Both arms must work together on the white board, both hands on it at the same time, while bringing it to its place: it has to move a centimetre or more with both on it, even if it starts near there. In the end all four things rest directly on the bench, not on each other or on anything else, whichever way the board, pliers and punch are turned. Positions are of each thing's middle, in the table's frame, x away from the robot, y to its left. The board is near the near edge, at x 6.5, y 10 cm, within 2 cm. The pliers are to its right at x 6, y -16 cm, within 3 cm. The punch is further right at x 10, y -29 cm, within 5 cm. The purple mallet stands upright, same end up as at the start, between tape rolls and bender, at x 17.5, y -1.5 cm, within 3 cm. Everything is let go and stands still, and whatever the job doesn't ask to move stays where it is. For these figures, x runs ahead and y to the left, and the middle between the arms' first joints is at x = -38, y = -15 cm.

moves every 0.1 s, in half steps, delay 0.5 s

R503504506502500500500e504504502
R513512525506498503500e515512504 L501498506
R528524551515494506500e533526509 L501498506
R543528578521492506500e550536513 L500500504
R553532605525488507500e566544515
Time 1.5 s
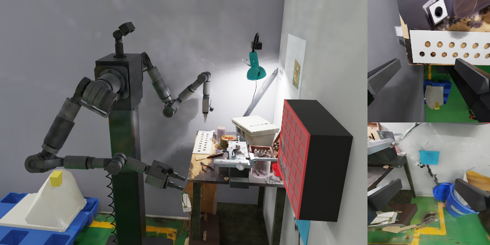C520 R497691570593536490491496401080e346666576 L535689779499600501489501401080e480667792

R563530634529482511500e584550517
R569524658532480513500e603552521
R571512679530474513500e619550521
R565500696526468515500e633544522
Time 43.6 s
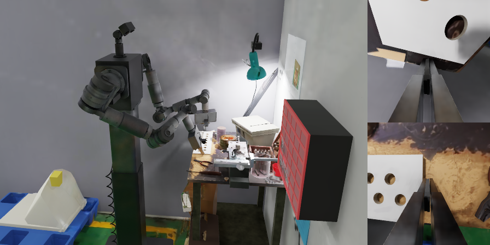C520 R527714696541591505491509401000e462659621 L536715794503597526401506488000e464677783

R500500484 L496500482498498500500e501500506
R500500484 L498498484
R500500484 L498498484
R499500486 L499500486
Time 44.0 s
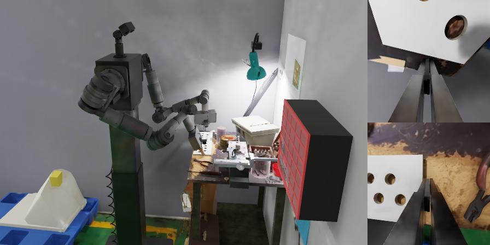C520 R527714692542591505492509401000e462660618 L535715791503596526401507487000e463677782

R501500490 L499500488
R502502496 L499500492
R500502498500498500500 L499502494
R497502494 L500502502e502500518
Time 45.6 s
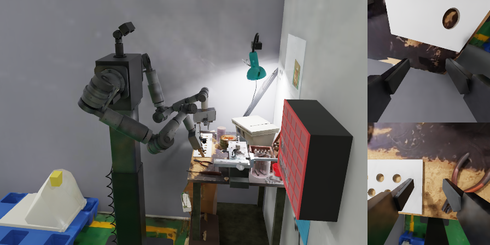C520 R526707685541591506493509401044e464661611 L534708787502597525401506486077e467676782

R502496502 L502496500
hold
hold
hold
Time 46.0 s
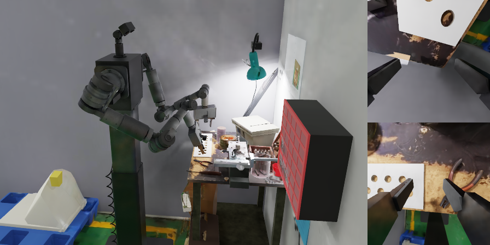C520 R526703685541591506493509401044e465660612 L534704788502597526401506486079e469675782

hold
R495494492e501502490
R483480474502500500500e507504467
R467466451e510506445
R454462430e512504428
R448464425e512502424
R454472430e507502435
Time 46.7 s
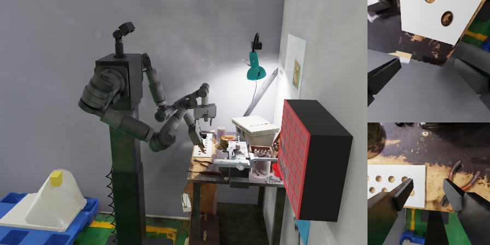C520 R525701685541591507494510401044e466660609 L534703788502597526401506486079e469674782

R471484453e503500457
R492496479e502500482
R501500494
hold
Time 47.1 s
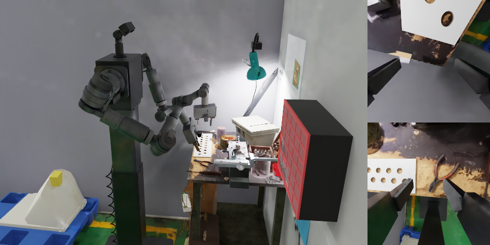C520 R515694673540591508494511401044e468660601 L534703788502597526401506486079e469674782

hold
hold
L505502489493496495500e496502496
L518506464480488486500e488506485
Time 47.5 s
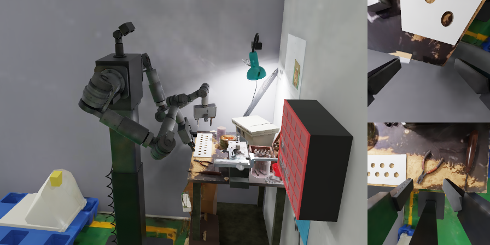C520 R512692667541591507494511401044e468660593 L534703788502597526401506486079e469674782

L533508434463476476500e481508470
L545498411448462467500e471512459
L552482402438454466500e467512451
L554464406432450467500e464510448
L550450420433448471500e462508446
L542444443439452476500e465506451
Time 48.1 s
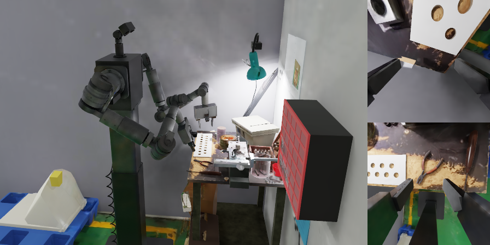C520 R512692667541591507494511401044e469660593 L539704780512599511404514475079e467675778

L530448465450464483500e474502463
L514468482471480491500e486500477
L506488495490492497500e495500490
hold
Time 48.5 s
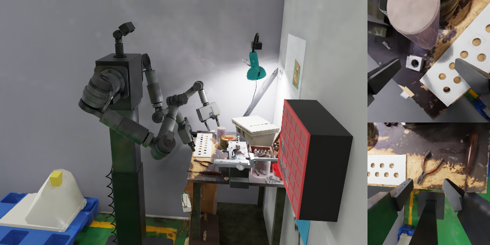C520 R512692667541591507494511401044e469660593 L552696760539588474426513433079e461677769

hold
hold
hold
L508514497e495504509
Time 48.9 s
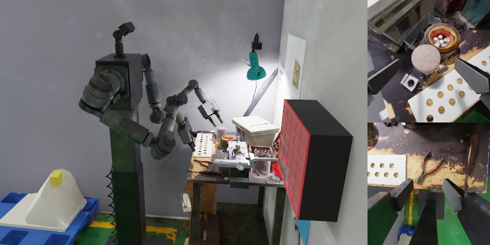C520 R512692667541591507494511401044e469660593 L556689755552576462440500420079e456677764

L525548489e485512528
L529576485e476518543
L517570490e480514536
L502536498e490506517
L498508502
hold
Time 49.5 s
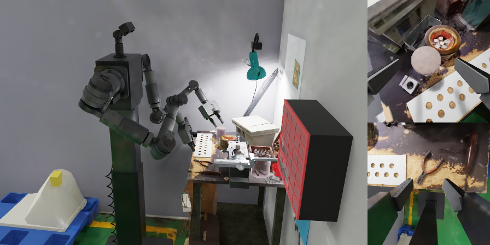C520 R512692667541591507494511401044e469660593 L559692754553575461441500419079e455678765

hold
hold
L500500500500500500464
L500500500500500500464
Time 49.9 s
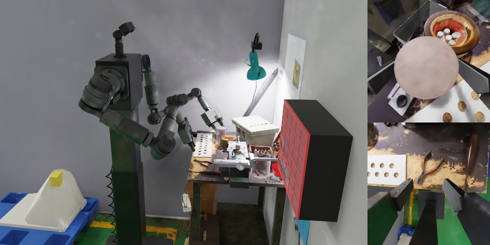C520 R512692667541591507494511401044e469660593 L561701752552576461441500419079e452680770

L500500500500500500484
L500500500500500500487
L500502500500500500487
L500500500500500500487
hold
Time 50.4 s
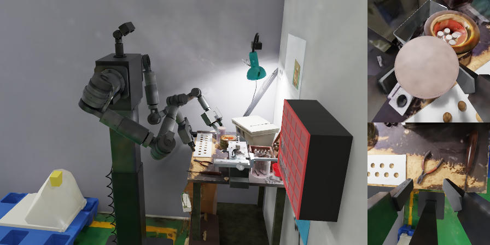C520 R512692667541591507494511401044e469660593 L561701752552576461441500419057e452680770

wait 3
L500484500e508498499
L498446500e528490497
L498404500e548482495
L494384501e560474494
L492394503e556474494
L494428503e538482496
L500468500e516492498
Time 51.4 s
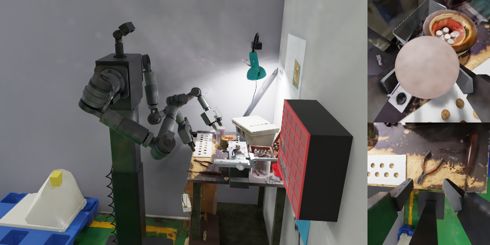C520 R512692667541591507494511401044e469660593 L560697752551577461441499420058e455679770

L502492500
hold
hold
hold
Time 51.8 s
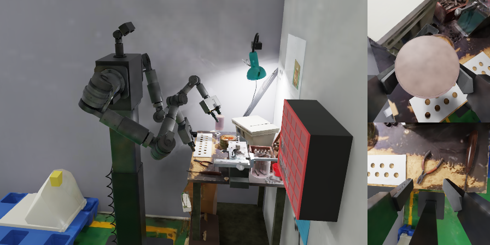C520 R512692667541591507494511401044e469660593 L558677753551577461440499420058e464675769

L505498467500510500490e506498497
L510498386500532498490e519490494
L504502309500554498490e531484491
L480512277500564500490e539478488
L463516303502558502490e537478488
L467514377502538502490e525484491
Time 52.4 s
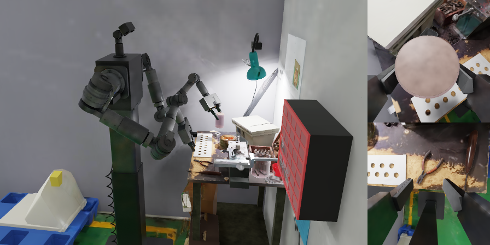C520 R512692667541591507494511401044e469660593 L559676747549576458435500424058e467674768

L487506455502514500490e510494497
L497502492
hold
hold
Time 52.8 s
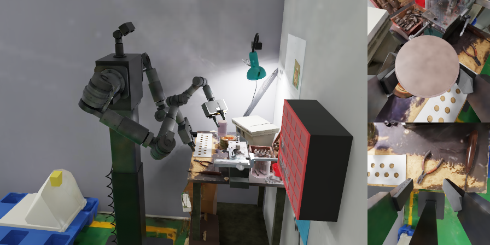C520 R512692667541591507494511401044e469660593 L554679706528576442410499456058e472671767

hold
L502538498e485512508
L502612498e452532523
L492634505e444536526
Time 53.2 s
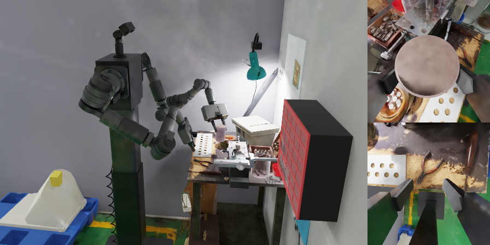C520 R512692667541591507494511401044e469660593 L554680702526576441409500459058e471672767

L489578507e469520515
L494520503
hold
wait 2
L500506500
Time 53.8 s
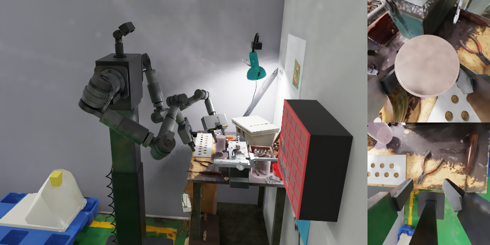C520 R512692667541591507494511401044e469660593 L553698702526576441409500459058e466675770

L500510500
L500512500e508500533
L500510500e510500541
L499510508
L500506504
L500502502500500500523
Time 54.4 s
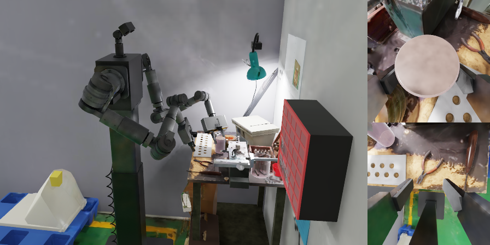C520 R512692667541591507494511401044e469660593 L553699702526576441409500459058e466675771

L500500500500500500523e505498513
L500500500500500500509e505498513
hold
hold
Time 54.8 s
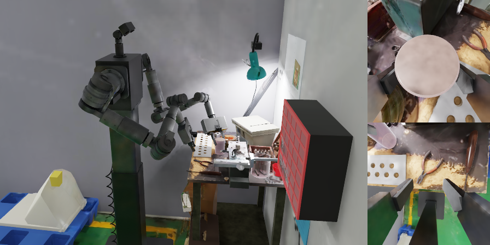C520 R512692667541591507494511401044e469660593 L553701702526576441409500459064e467675776

hold
L498492502
L497482506
L497478510
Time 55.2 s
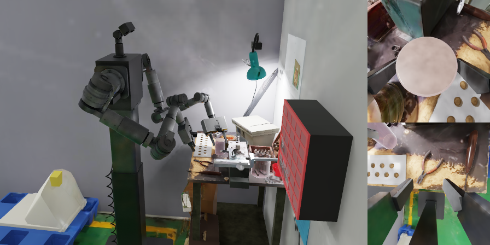C520 R512692667541591507494511401044e469660593 L553701702526576441409500459080e467675777

L497478510e512494523
L497478508e515494527
L497478512
L497476510
L497476510
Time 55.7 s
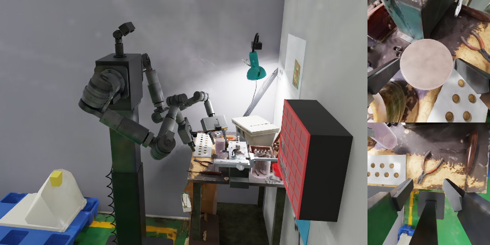C520 R512692667541591507494511401044e469660593 L552698703526576441409500460080e468675778

L497476510
L497476510
L497478510
L497478508
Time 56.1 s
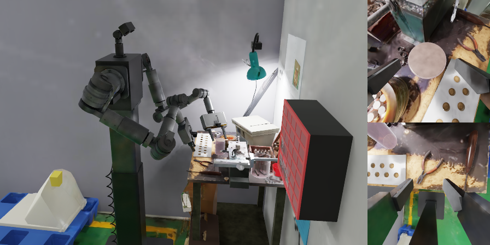C520 R512692667541591507494511401044e469660593 L551693705526576441409500460080e470674781

L497478508
L497478508
L499488506
hold
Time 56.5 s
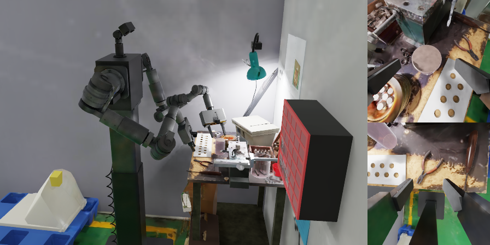C520 R512692667541591507494511401044e469660593 L550688707526576441408500460080e471673782

hold
hold
hold
hold
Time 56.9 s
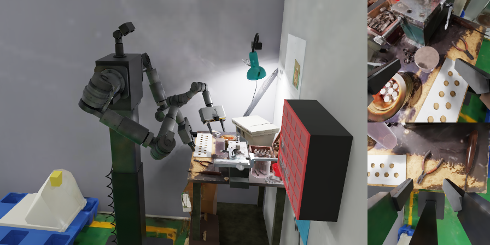C520 R512692667541591507494511401044e469660593 L550684709526576441408500460080e472673782

hold
hold
hold
hold
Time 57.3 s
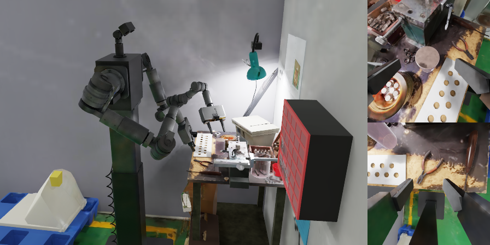C520 R512692667541591507494511401044e469660593 L550684709526576441408500460080e473673783

hold
hold
hold
hold
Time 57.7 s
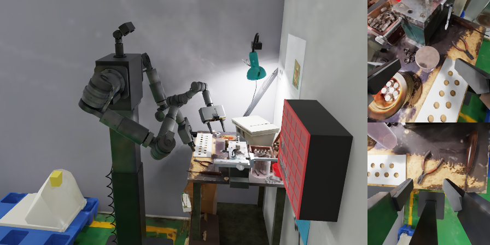C520 R512692667541591507494511401044e469660593 L550684709526576441408500460080e473673783

hold
hold
hold
hold
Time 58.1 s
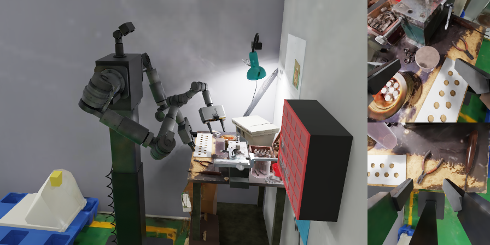C520 R512692667541591507494511401044e469660593 L550684709526576441408500460080e473673783

done
